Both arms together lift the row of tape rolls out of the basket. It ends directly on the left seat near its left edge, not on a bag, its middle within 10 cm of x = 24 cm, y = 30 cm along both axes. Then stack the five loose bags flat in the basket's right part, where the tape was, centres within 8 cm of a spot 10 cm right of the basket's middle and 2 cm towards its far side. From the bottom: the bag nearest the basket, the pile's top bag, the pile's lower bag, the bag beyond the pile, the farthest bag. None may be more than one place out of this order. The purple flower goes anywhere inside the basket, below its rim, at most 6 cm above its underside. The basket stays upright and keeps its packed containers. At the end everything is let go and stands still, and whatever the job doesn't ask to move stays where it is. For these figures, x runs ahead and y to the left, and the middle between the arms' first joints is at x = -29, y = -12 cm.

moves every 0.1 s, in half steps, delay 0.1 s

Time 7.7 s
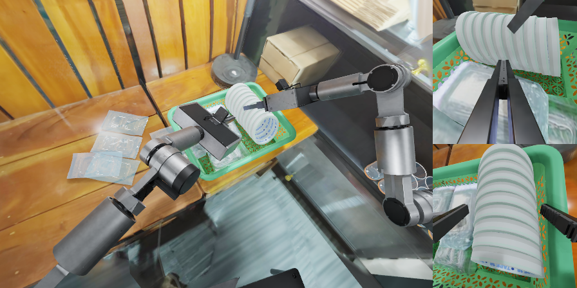C560 R545621352448577538580528553092e612598269 L529625341558550564574501432000e448591230

R499512498 L509512506
R501512498 L509508504
R500512500e487506493 L509506504
R496506499498500501500e485504494 L511504507
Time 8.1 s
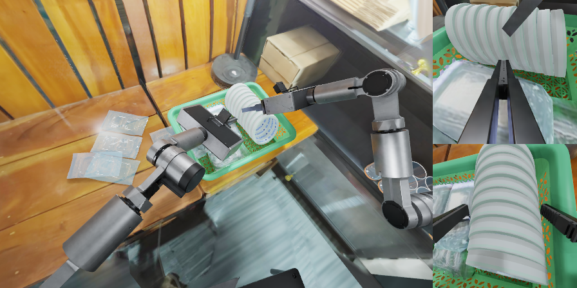C560 R545623352448576539580527554092e612599268 L531628342559550564573501432000e451590230

R493502494 L513500505
R489500493 L510498503
R487498493 L504496499
R488498491 L505494497
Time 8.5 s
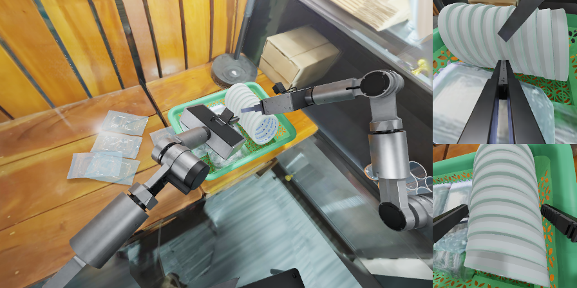C560 R544624352449576539581527553093e610599267 L532628343558550564574501432000e453588231

R486498490 L504496499
R488496491497498503500 L502494501
R489494493 L502492499
R489490493 L501490498
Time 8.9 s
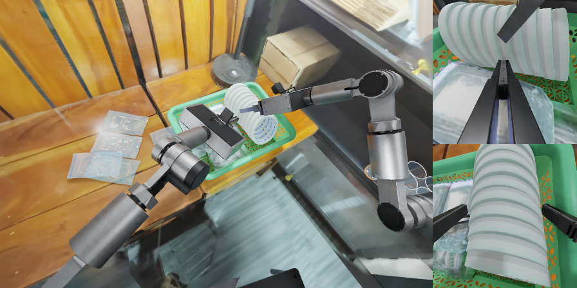C560 R544623352449577539581527553095e609599267 L532628343558551564574501433000e453588231

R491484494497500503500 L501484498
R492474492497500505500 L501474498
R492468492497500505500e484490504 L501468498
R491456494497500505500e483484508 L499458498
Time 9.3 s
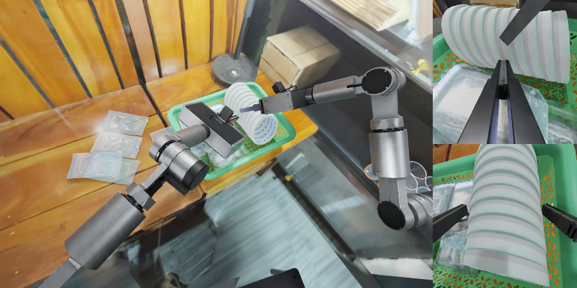C560 R543621351448577538581529551095e609598268 L531625342558551564574501433000e452588231

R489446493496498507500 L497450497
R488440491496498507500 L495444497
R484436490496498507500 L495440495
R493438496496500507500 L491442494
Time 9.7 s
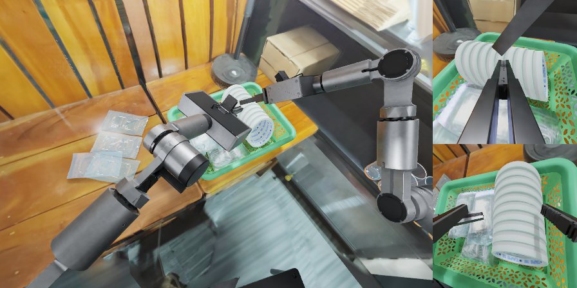C560 R540609348444575534578535552093e606593271 L532613342559550564573501432000e450587232

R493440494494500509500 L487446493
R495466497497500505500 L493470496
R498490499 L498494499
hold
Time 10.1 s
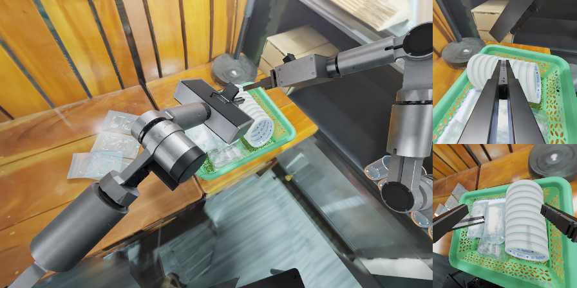C560 R539598348440573533576539551093e605588274 L530603340559549564573501432000e447585234

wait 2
R503512503500502500500 L496512499
R505522505499504502500 L493522496
R503514503 L495514497
R503514503498504501500 L494516498
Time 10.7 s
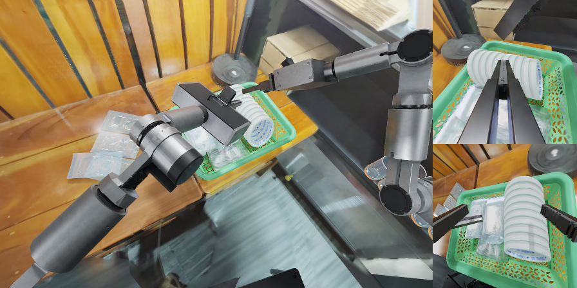C560 R539602348440573533577540550093e605590273 L529606340558550564574500432000e447586233

R505522505 L490524497
R503516503 L494516498
R503514503499504502500 L494516498498502499500
R505522505499506502500e493516486 L490522497
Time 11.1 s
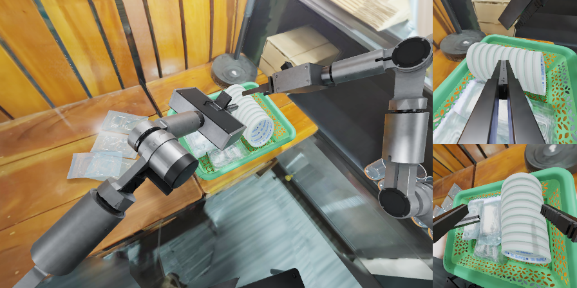C560 R540605349440573534577542548093e605591272 L528610340559550564573500432000e445588232

R503516503 L494514498
R501514502499502502500 L495514497
R505522505499504502500 L493522496
R504516501 L494516498
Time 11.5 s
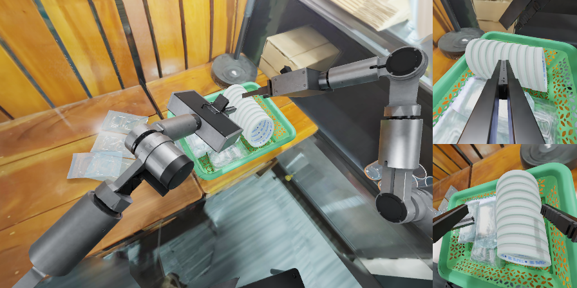C560 R541608350440572535578543545093e605594270 L526613339559550563573500432000e444589231

R503514503499502502500 L494516498
R505522505499504502500 L492522498
R503514503 L495514497
R503514503498502501500 L495514497498502499500
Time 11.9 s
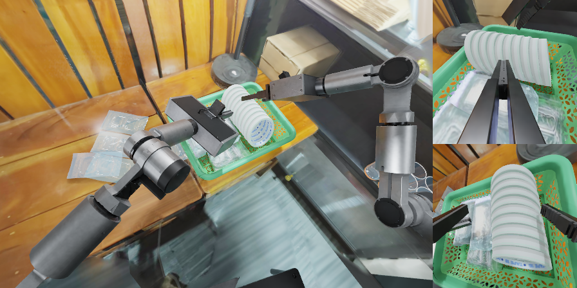C560 R541612350440572536579544543093e606597268 L525617339559550563573500432000e443591230

R503518503498504501500 L492520498
R503514503 L494514498
R503514503499502502500 L496514499
R503516503 L494516498
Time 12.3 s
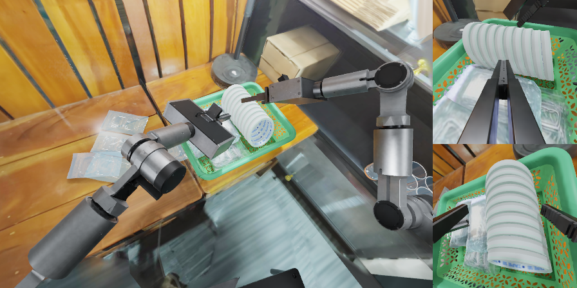C560 R542615351441572537579545541093e606598267 L524620339560550562572499431000e442592229

R503516503499504502500 L494516498
R503510503 L496510499
R500510500 L502508501
R498510499 L503508503
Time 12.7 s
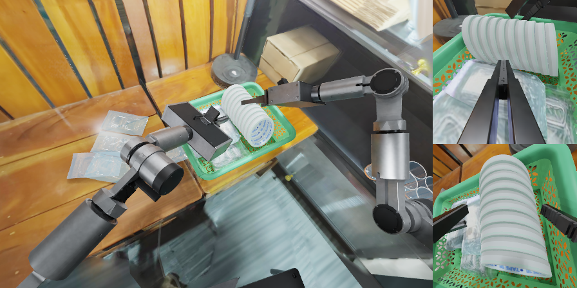C560 R543618352440571538580546539093e606600266 L523623339560550563572499431000e442593229

R497510497 L505508503
R496510499e489504493 L506506502
R498506499e489502495 L504504501
R498506499 L504504501
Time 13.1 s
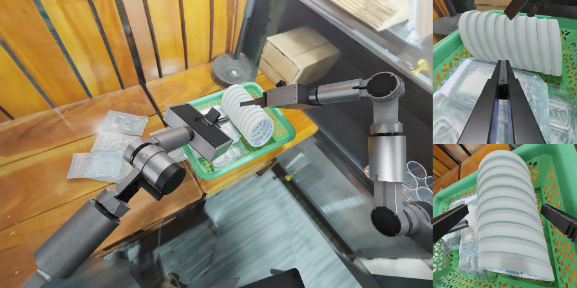C560 R542620351440571538580546539093e606601265 L523624339560550563573499431000e443593229

R498508499 L504504501
R498506499 L503504503
R499506498 L503504503
R501506498 L504504501
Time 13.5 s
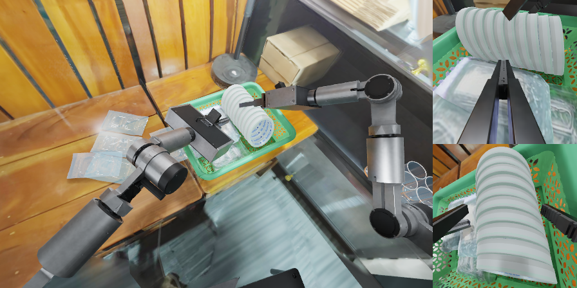C560 R542621351440571538580546539093e605601264 L524626339560550562572499431000e444593229

R500506500 L502504501
R498504499 L502502501
R498502499 L502502501
R500502500 L503502503
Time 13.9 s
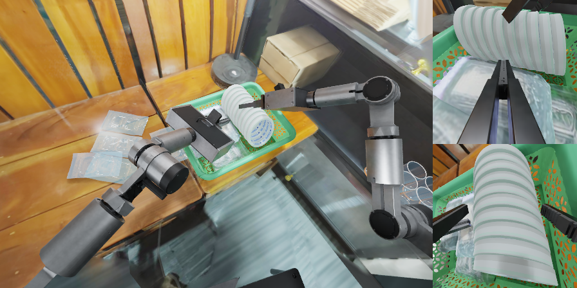C560 R542622351440571538580546539093e605602263 L525626340560550562572499431000e444593229

R500504500 L503502503
R500504500 L504502501
R500504500 L504502501
L503502503
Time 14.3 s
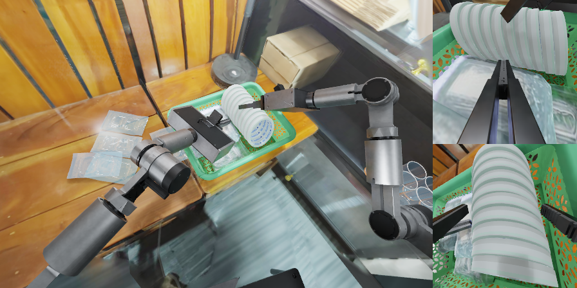C560 R542623351441571538580546539093e605602263 L525627340560550562572499431000e445592229

R498502499 L503502503
R498502499 L504502501
R500504500 L504502501
hold
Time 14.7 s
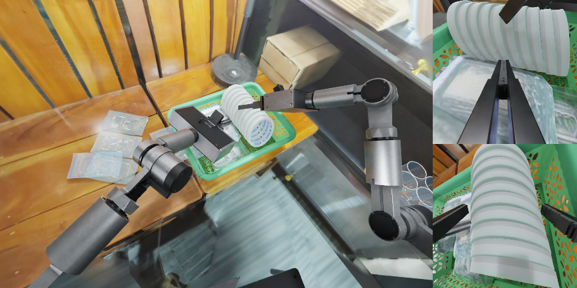C560 R542624351441571538580546539093e605602263 L526628340560550562572499431000e446592229

hold
hold
hold
R498504499 L505500503
R496506499 L511500505502502501500
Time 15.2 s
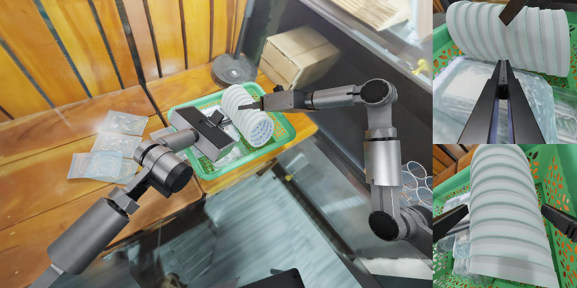C560 R542624351441571538580546539093e605602263 L527628340560550562572499431000e446592229

R499504498 L507498504
R497500497 L507498504
R495498497 L509500504
L508500502
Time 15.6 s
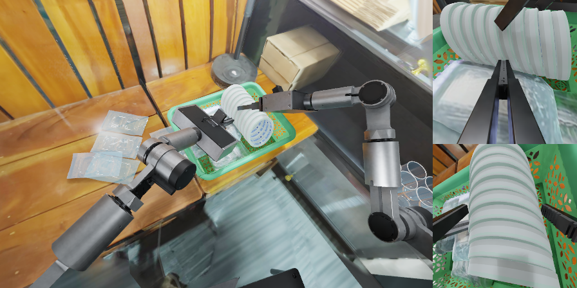C560 R541624351441571539580546539093e605603262 L528628341560550562572500430000e448590230

R495498497 L504498501
R491498496 L504498499
R489498495499498502500 L504498499
R491498494
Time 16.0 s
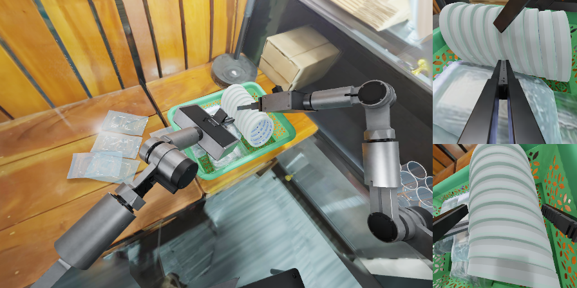C560 R541624351442571539581545539094e604603262 L529628342560550562572500431000e448590230

R491496494 L504498499
R489496493 L504498499
R489496493 L504498499
R489496493 L504498499
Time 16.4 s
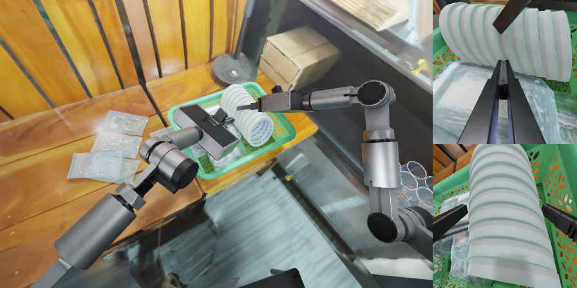C560 R541624351442571540581544540095e604603262 L528628342560551562572500431000e449590231

R491496494 L504498499
R491494494 L504494499
R489492493497500505507 L504492499
R492488492495500505500 L502490501
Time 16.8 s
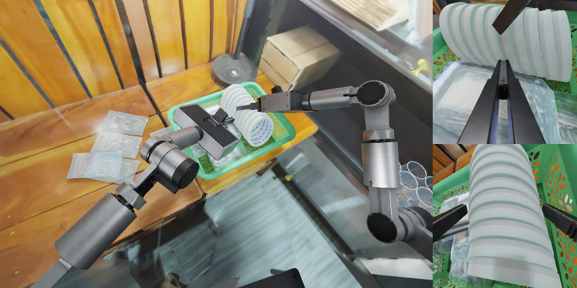C560 R541624351442571540581544539096e604603262 L528628342559551562572501431000e449590231

R494484492 L502486501
R491488494 L504490499
R491494494 L504494499
R491496494 L504496499
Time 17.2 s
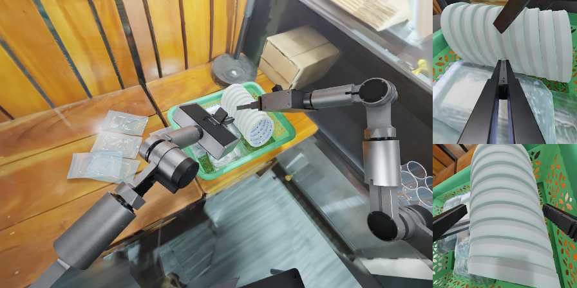C560 R541623351442572538581545538096e604602263 L528627341559551562572500431000e448589231

R491496494 L504498501
R493496494 L504498501
R493496494 L504496499
R491498494 L504496499
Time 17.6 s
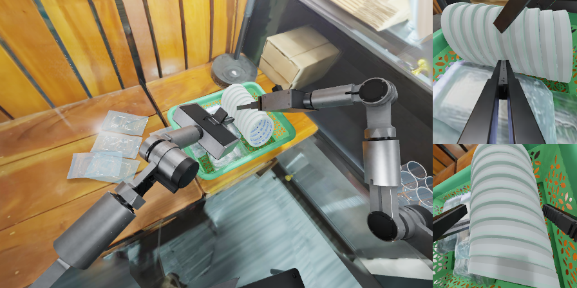C560 R541623351442572538581545538096e604602263 L528627342559551562572501431000e448589231

R491496494 L504496499
R491496494 L504496499
R491498494 L504498499
R491496494 L504498501
R491484494498498506500 L502484501
R491472494497498505500 L502472499
R490456491496498507500 L501460496
R488444491496498507500 L499450496
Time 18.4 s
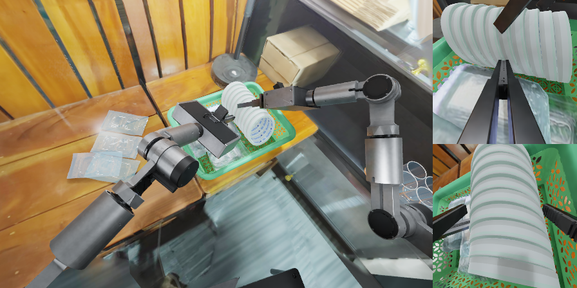C560 R541620350441571538580546538096e604600264 L528623341559551562572500431000e448589231

R488438491496498509500 L495444497
R486434490496498509500 L495440497
R486440490496498509500 L495446495
R487444488495498511500 L493450494
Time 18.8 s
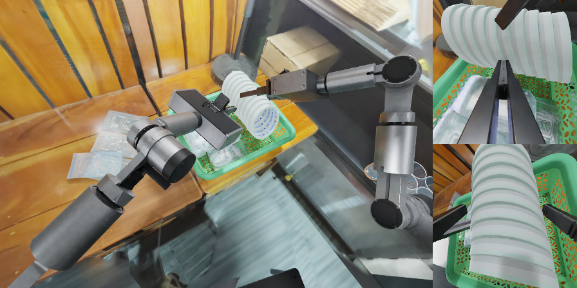C560 R539608350437569536577551538096e603596268 L527611340559551562572501431000e445586233

R488458489496500509500 L497464495
R491472494 L501478498
R491486494 L501488498
R491492494 L502496499
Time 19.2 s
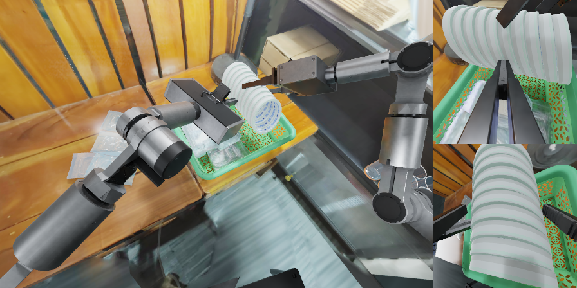C560 R538601349435567535575554537096e602593270 L525604340559551563572501431000e443584234

R493496494
R493496494 L504498499
R493496494 L504498499
R493496494
R493496494 L504498499
R493496494
R485492488497498505500 L494496492
R478490482496498507500 L483494487
R479490484497498505500 L484496490
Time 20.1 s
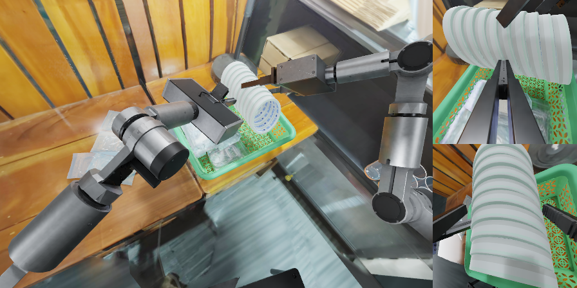C560 R537600348434567534575555537096e601593270 L524603339559551563572501431000e442585233

R477492484497498505500 L485498488
R473494483496498507500 L481500487
R472494480496498507500 L479502486
R472494480496498507500 L479500484
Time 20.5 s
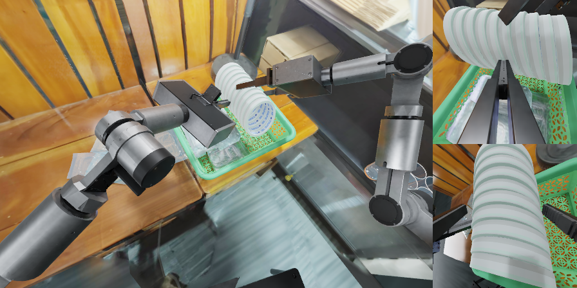C560 R533599345431565532573558537096e599593269 L520603337559550563572501431000e438587232

R472494480496498507500 L479500484
R472494480496498507500 L479502484
R472494480494498507500 L479502484
R481494485497500505500 L488502491
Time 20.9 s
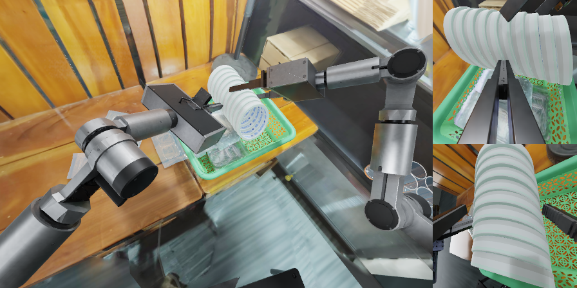C560 R528599342429563530570561536096e597594267 L515603333559550563572501431000e433590230

R481494485497500505500 L488502491
R473494483496498507500 L483500485
R472492480496498507500 L479500484
R472494480496498507500 L479500484
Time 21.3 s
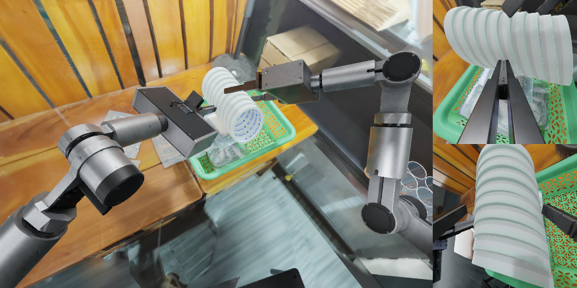C560 R525599340427562529568564535096e595595265 L511603331559550563572501431000e429592228

R472494480496498507500 L479500484
R472492480496498507500 L479502484
R472492480496498507500 L479500484
R481494485497498505500 L488500489
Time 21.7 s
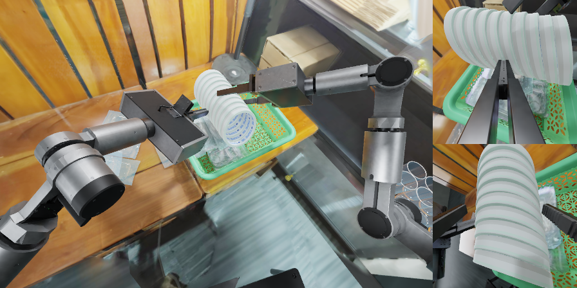C560 R520599337425560528566567535096e593596263 L505603328559550563572501431000e425593225

R481494485497500505500 L490500489
R476494481494500507500 L483500485
R474494481494498507500 L479500484
R472492480496498507500 L479500484
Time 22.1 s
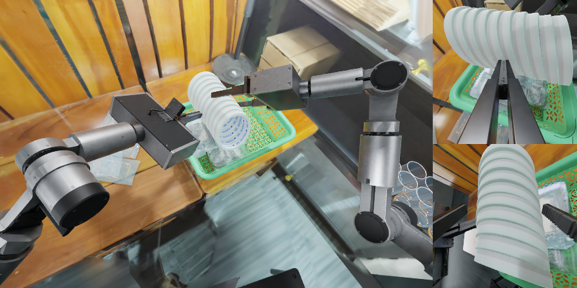C560 R516598334423558526564569534096e591596262 L501603325559550563572501431000e421594223

R472492480496498507500 L479500484
R474494479496498507500 L479502484
R473494478494498507500 L481500485
R481494485495498505500 L490500491
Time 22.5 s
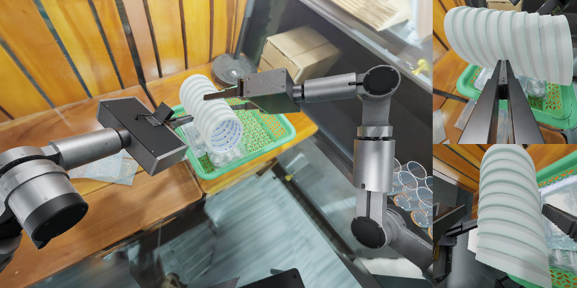C560 R511598331421556525561572533096e589597259 L496603322559550563573501431000e417595221

R481494487496500507500 L488500491
R476492481496500507500 L481500485
R474492479494498507500 L480502482
R472492480496498507500 L481500485
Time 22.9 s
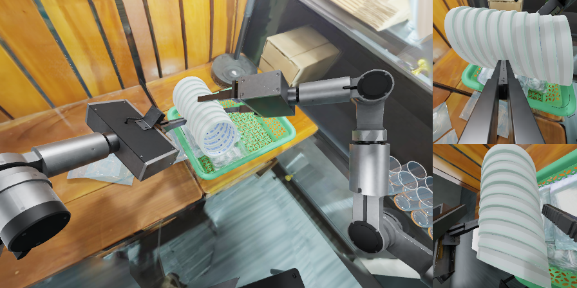C560 R508597329419554524559574532096e587598258 L492603320559550563573501431000e413596218

R472494480496498507500 L479502484
R474494479494498507500 L480502482
R473494478494498507500 L479500484
R481494485497498505500 L488500491
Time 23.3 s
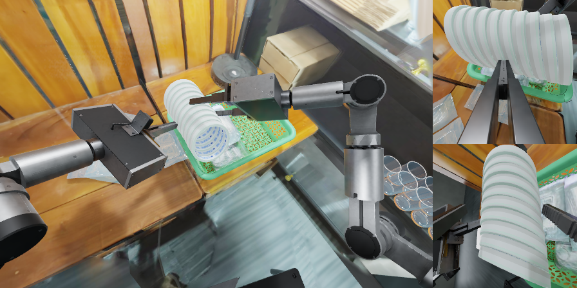C560 R503597326417551522556577532096e585598255 L487603317559550563573501431000e409597215

R481494485497498505500 L488500491
R476492481496500507500 L483500485
R474492481494500507500 L481502485
R474494481494498507500 L481500485
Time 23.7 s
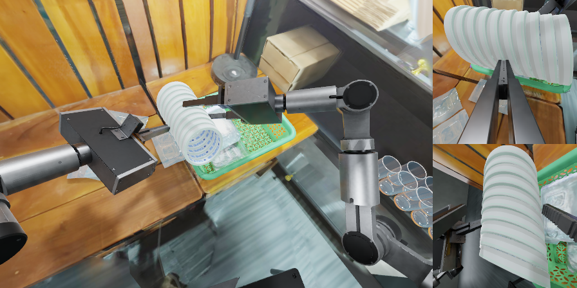C560 R499597324415549521553579531096e583599253 L483603314559550563573501431000e405597212

R474494479494498507500 L480500482
R474494479494498507500 L480502482
R472494480496498507500 L479502484
R481494485497498505500 L488500491
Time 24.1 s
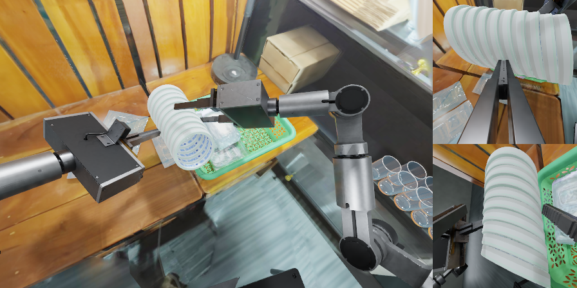C560 R494596321414547519550581529096e581599251 L478603311559550563573501431000e401597209

R483494485495498505500 L490500491
R478492482494498507500 L483500485
R474492479494498507500 L479500484
R474494479494500507500 L479500484
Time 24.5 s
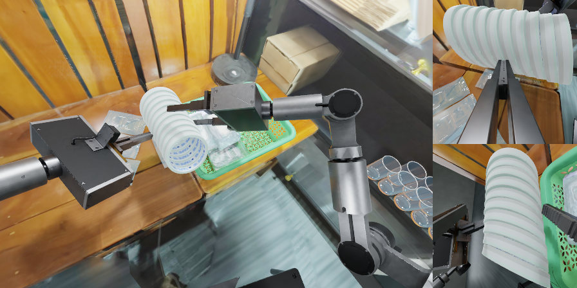C560 R491596318412544518548583529096e579599249 L474603309559550563573501431000e398597206

R474494481494500507500 L481500485
R474494481494498507500 L481502485498498499500
R474494479494498507500 L479500484
R482494483497498505500 L488500489
